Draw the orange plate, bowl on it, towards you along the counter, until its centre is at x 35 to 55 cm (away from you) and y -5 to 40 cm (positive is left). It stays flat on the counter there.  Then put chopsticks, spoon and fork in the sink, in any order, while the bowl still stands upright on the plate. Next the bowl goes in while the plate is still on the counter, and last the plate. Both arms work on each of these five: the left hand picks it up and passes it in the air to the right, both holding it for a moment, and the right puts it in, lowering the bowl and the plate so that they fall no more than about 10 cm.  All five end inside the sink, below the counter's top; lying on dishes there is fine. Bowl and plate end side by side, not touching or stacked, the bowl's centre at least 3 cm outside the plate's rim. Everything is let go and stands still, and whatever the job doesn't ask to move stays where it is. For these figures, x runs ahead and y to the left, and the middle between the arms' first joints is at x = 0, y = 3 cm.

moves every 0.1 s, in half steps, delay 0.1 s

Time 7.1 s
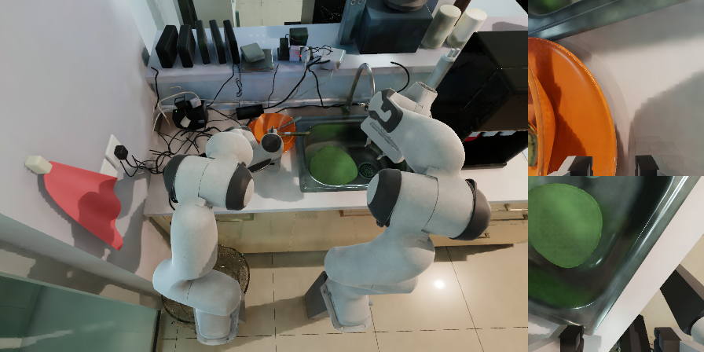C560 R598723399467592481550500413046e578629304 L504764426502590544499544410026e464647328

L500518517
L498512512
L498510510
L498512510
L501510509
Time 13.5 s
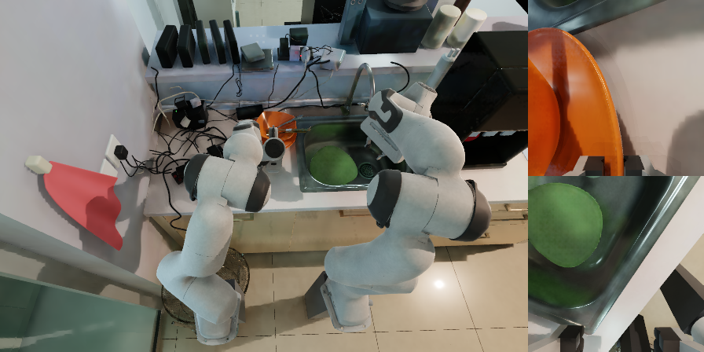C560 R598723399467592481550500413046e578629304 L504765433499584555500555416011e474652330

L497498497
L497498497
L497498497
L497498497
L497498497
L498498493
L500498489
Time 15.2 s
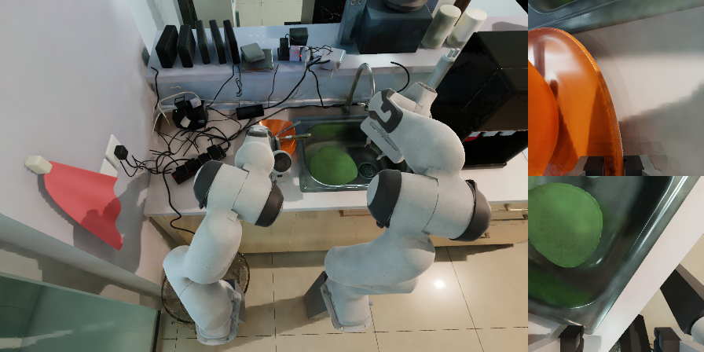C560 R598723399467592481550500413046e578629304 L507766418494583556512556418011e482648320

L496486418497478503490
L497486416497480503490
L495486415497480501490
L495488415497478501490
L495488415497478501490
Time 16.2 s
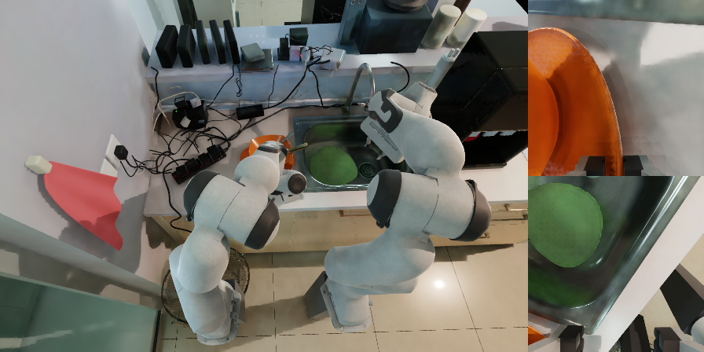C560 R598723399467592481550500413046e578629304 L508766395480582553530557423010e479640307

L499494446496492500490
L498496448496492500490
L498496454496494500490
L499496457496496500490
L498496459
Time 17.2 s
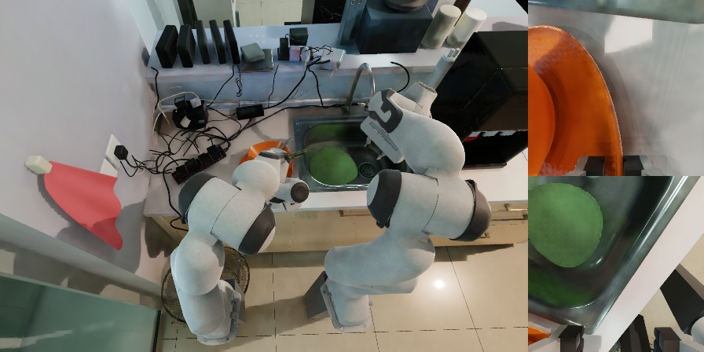C560 R598723399467592481550500413046e578629304 L509767387478583551534555424011e477638304

L498494471
L499492474
L498492476
L498490476
L498490476
L498490478
L498490478
L499492478497500501520
L499492478497500501520
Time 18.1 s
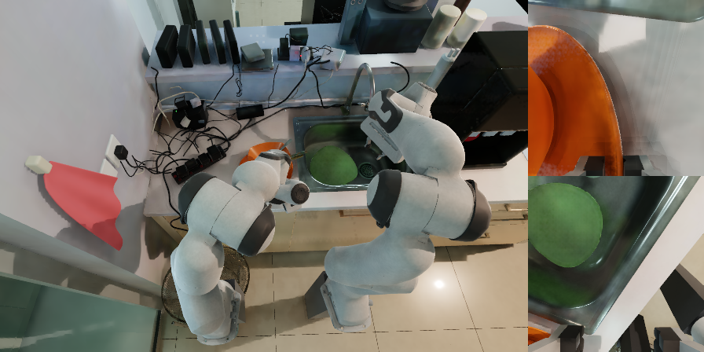C560 R598723399467592481550500413046e578629304 L509768386478583551534555424011e477638303

L499492478497500501519
L499490480
L500488483
L499488487
L497488490
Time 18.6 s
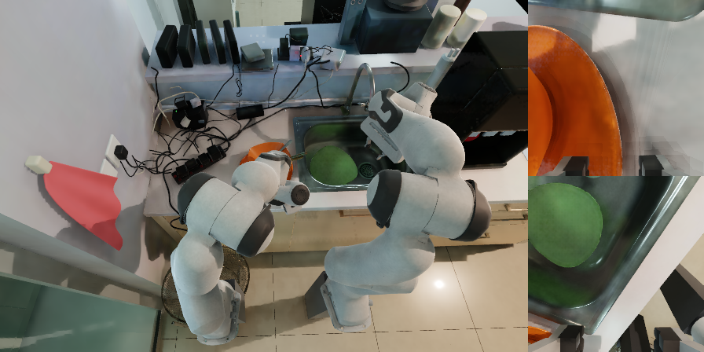C560 R598723399467592481550500413046e578629304 L509768384478584550534555423030e477637303

L496490492
L496492492
L500476483
L503460474
L516424463494486493500
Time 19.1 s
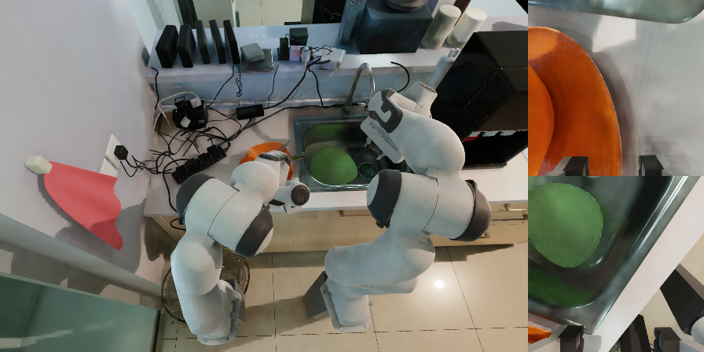C560 R598723399467592481550500413046e578629304 L509767384478584550534555424030e475636302

L527394457488474487500
L536378473477446470500
L539374493468424454500
L540384513463408444500
L543394533462400441500
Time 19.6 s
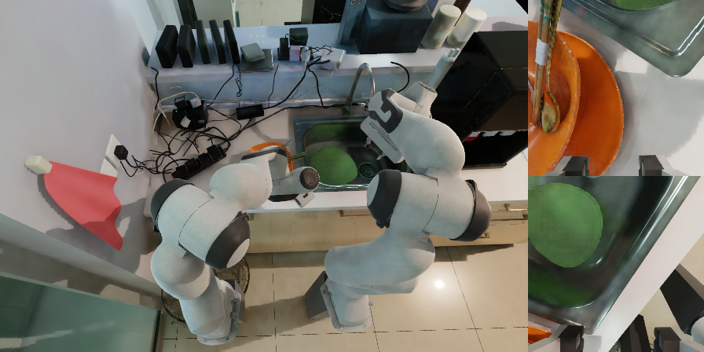C560 R598723399467592481550500413046e578629304 L516750380480592535565539435030e465632296

L547416547468394448500
L551434553474388454500
L553464558482380468500
L556488563487376478500
L557512570488372487500
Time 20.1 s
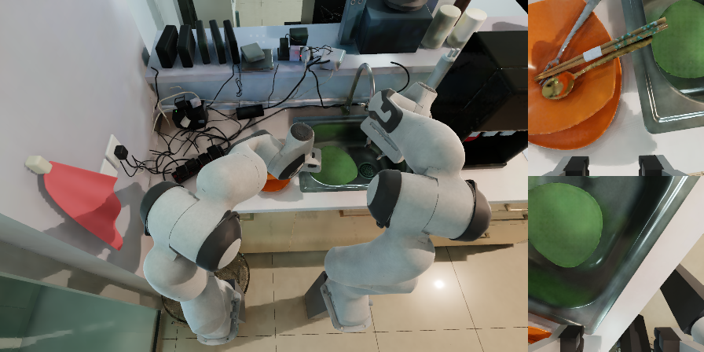C560 R598723399467592481550500413046e578629304 L522734388497599512600503496030e462631296

L560526575488372491500
L560530580490370492500
L561528582489370494500
L559526584490370492500
L557522583490372492500
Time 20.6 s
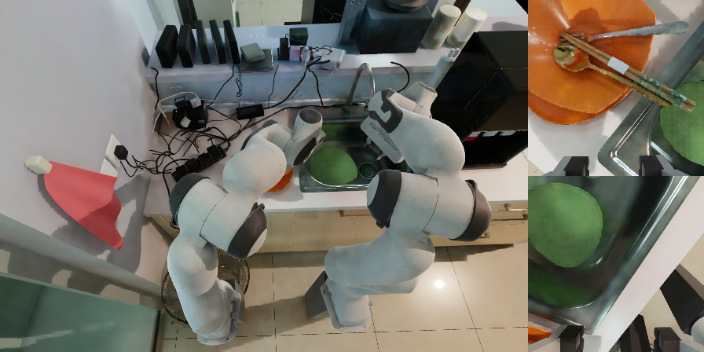C560 R598723399467592481550500413046e578629304 L530736399497600507568497573030e474636303

L552518579492384493500
L546518572492396493500
L542516560492416493500
L537514550492430493500
L529512536492452493500
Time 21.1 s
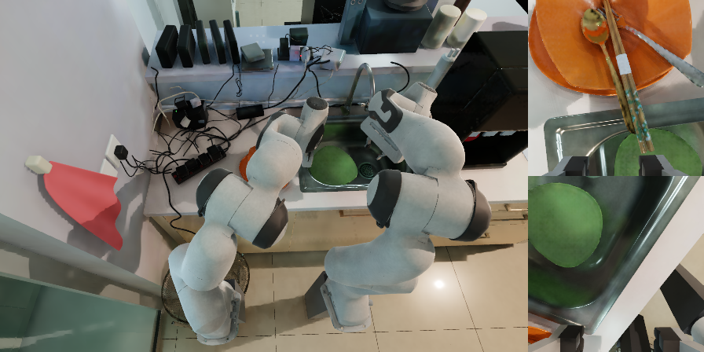C560 R598723399467592481550500413046e578629304 L536738411497600503504497600030e485644310

L524510528494466493500
L519508518493480495500
L515508512493490495500
L514508507493496495500
L512508507493498495500
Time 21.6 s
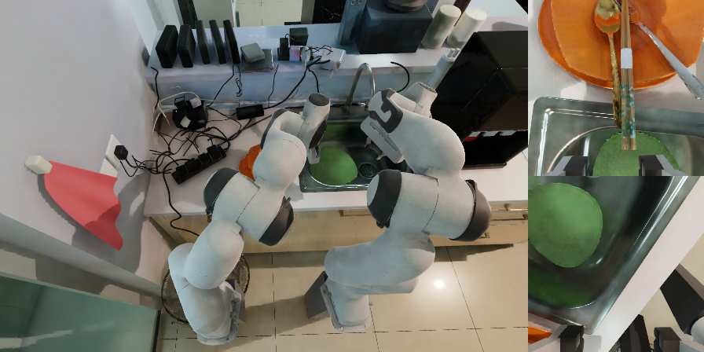C560 R598723399467592481550500413046e578629304 L538738414498600503485497599030e488647312

L513508505493500495500
L513508505493500495500
L513508505493500495500
L513508505493500495500
L512516507493502495500
L514524509493502495500
L510538514495504496500
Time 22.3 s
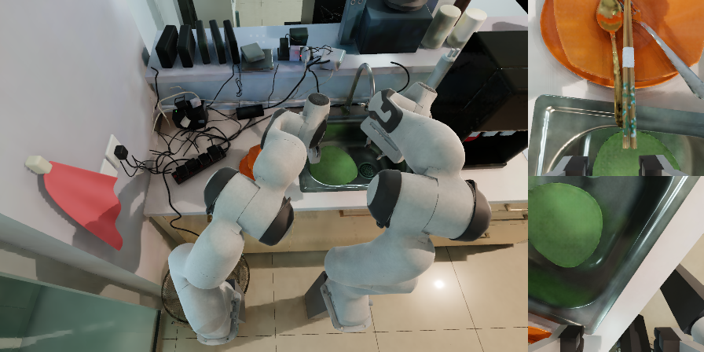C560 R598723399467592481550500413046e578629304 L539738414498600502484498599030e488648312

L508550518495506496500
L508558520495508496500
L509556521498508495500
L512548519498508495500
L515540516498508493500
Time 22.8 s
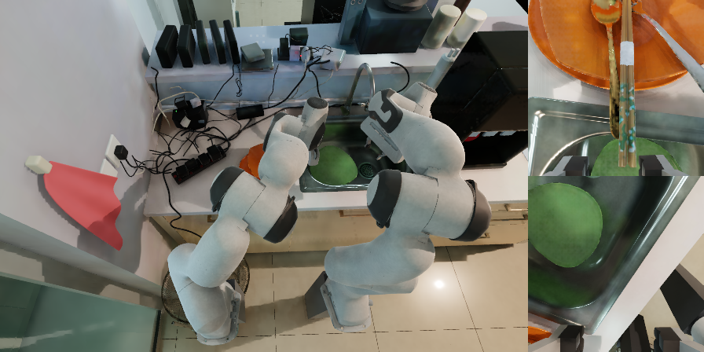C560 R598723399467592481550500413046e578629304 L538746416497600500483499599030e491651315

L516532514498508493500
L514528514498508493500
L512522513498508493500
L512524513498508493500
L512524513498506493500
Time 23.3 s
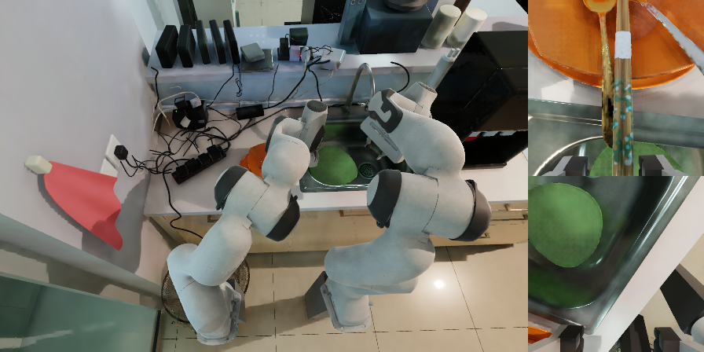C560 R598723399467592481550500413046e578629304 L538750417497600500484499599030e492653317

L513522511498506493500
L513520511498506493500
L514518509498508493500
L514514509498508493500
L514512509498506493500
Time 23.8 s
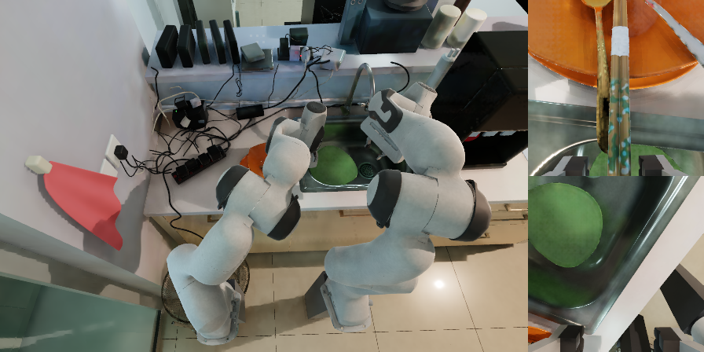C560 R598723399467592481550500413046e578629304 L538753417497600500484499599030e493654317

L512510507498506493500
L512510507498506493500
L512510507498506493500
L512510507498506493500
L512510507498506493500
L512510507498506493500
L510508508498506493500
L506506507
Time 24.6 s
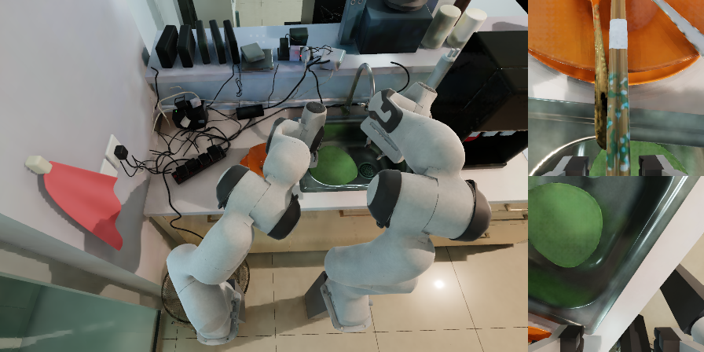C560 R598723399467592481550500413046e578629304 L539753418499600500486500599030e493655318

L503502503
hold
hold
hold
R492506505 L503498499500500500470
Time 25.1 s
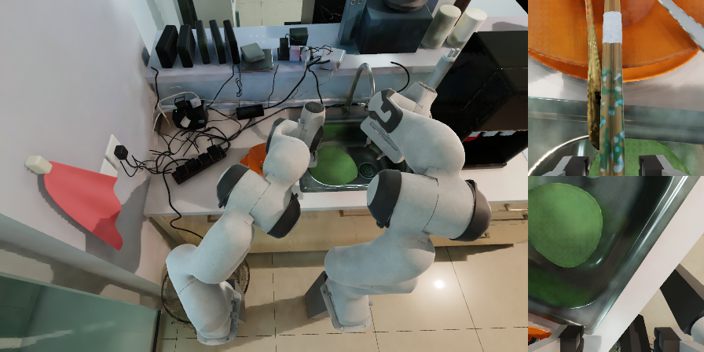C560 R598723399467592481550500413046e578629304 L539754419500600500487500599030e493656319

R483512511 L503498499500500500470
R465526519501500503500 L501500498500500500486
R452538527500500504500 L501500498500500500487
R440548531500502506500 L500484500500500504487
R431552536500502511500 L500468500499500508487
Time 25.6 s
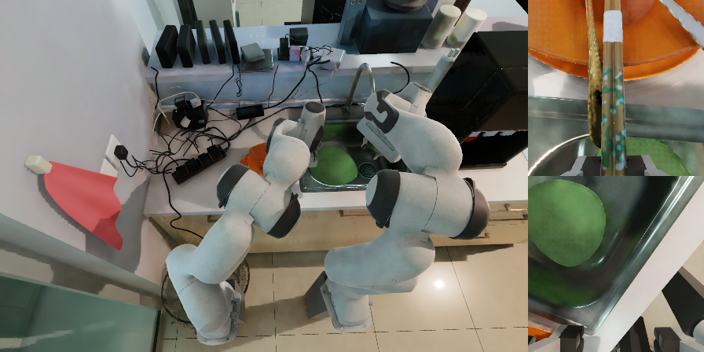C560 R594724400468593481551500414046e578629305 L540754419500600500487500599013e493656319

R427546537500504511500 L497436497498504516490
R424538534500504511500 L490408492497506526490
R421526530500504511500 L470404476502536530490
R417514527499504508500 L454408457507564528490
R417504523499504508500 L443426436508590524490
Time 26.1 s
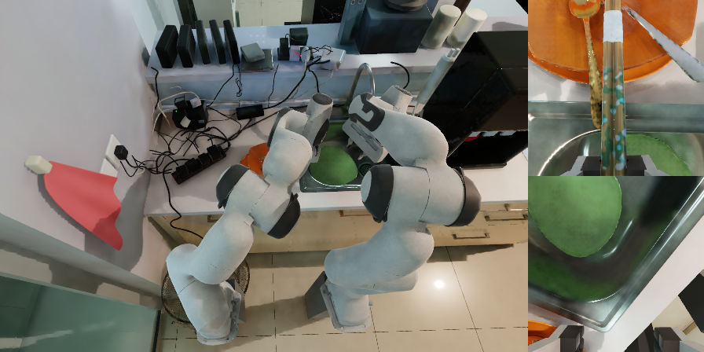C560 R582731405465592480552501415046e576630309 L540745419492600500498500600013e492654318

R438502518500506506500 L444452437505568517490
R460502515500506506500 L454472447502540511490
R481502512502506507500 L464486459502518507490
R490502511502506507500 L472494473502510507490
R492502510502506507500 L478496479502506507490
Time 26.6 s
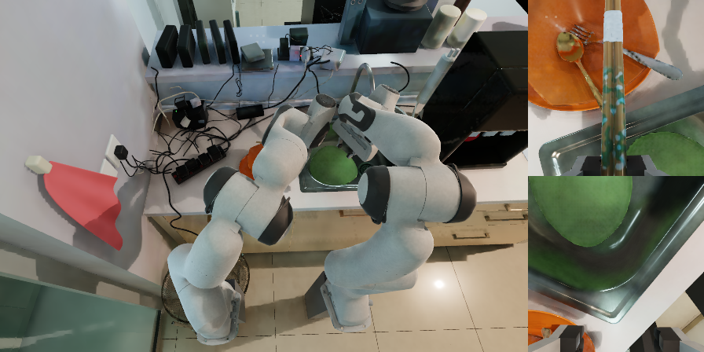C560 R574731406465591479552500415046e575631310 L536737414487599505530499595013e488647312

R492502510502506507500 L479494482504504508490
R492502510502506507500 L481492482504504506490
R492502510502506507500 L481490482504504506490
R492502510502506507500 L481490482504504506490
R495504507500504504500 L481490482502502507490
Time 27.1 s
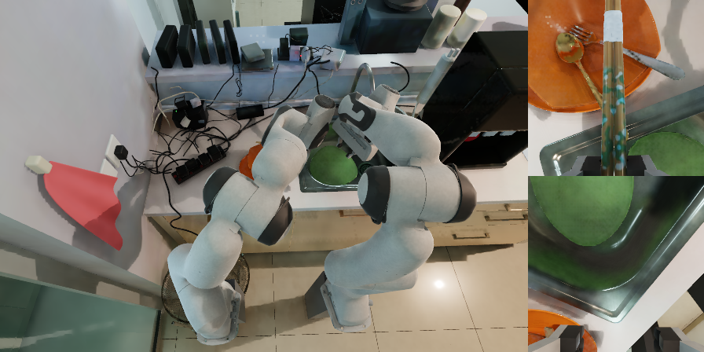C560 R573731406464591480551501414046e575631310 L535738414487599505531500595013e487647312

R498504506 L481490482502502507490
R500504504 L481490482502502507490
R499504504 L481490482502502507490
R499504504 L481490482502502507490
R499504504 L483490483502502505490
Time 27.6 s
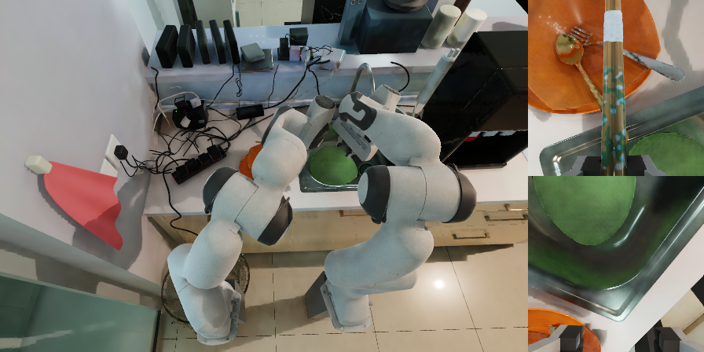C560 R573731407463591481550502414046e575631310 L535738414486599505532500595013e487647312

R499504504 L487490484
R499504504 L492492488
R499502504 L494494493
L496498499
hold
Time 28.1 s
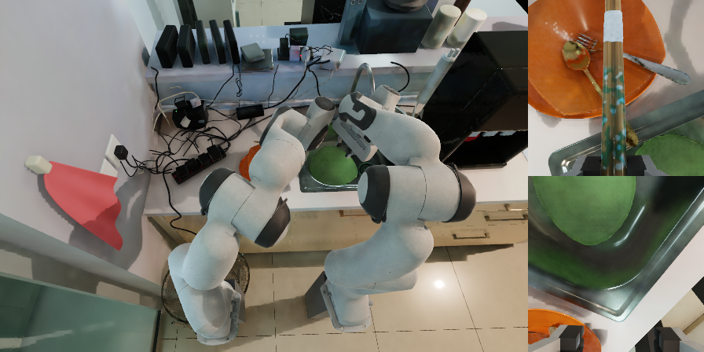C560 R573731407462591480550502413046e575631311 L533737411485599505533500594013e486645310

hold
hold
hold
hold
hold
hold
